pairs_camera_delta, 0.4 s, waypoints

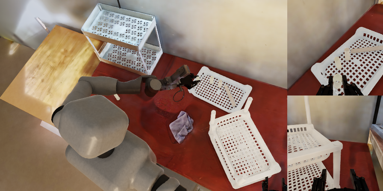R 524 340 980, 22 -85 48, 96 9 -27, 52. L 278 -85 1273, 91 -16 38, 29 90 -33, 20. Camera 1240, -20 -43 -88

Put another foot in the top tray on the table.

R: position x=+0 y=+0 z=+0 rotation rx=+0.1 ry=+0.0 rz=+0.1 grip=+1 | L: position x=+84 y=+33 z=-3 rotation rx=-8.5 ry=-0.2 rz=+5.1 grip=-4
